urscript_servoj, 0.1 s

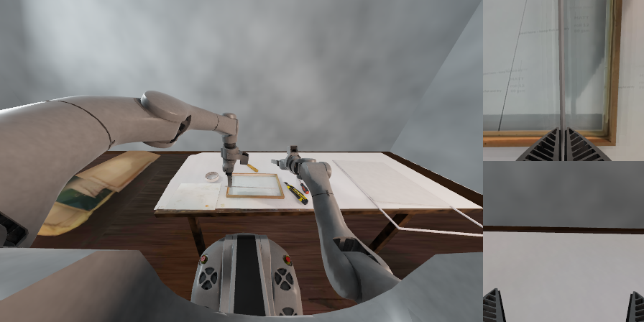R joints -67 0 0 -102 0 -55 1, 512 -232 111, 90 0 -43, 0 -100 0, 119. L joints -12 5 123 -48 -38 34 -69, 356 90 43, 0 4 -100, -100 1 0, 4. Base. Camera -242 23 547, 87 0 -50, 1 -100 0
servoj([-1.1741, -0.0014, 0.0055, -1.7829, -0.0037, -0.9517, 0.0102]) # right
rq_move(3) # right
servoj([-0.2046, 0.0882, 2.1511, -0.8304, -0.6696, 0.5916, -1.1970]) # left
rq_move(247) # left
set_base([0.000, 0.000, 0.0000])

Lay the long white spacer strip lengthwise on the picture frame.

servoj([-0.1888, 0.0764, 2.1517, -0.8014, -0.6649, 0.5791, -1.2010]) # left
rq_move(255) # left
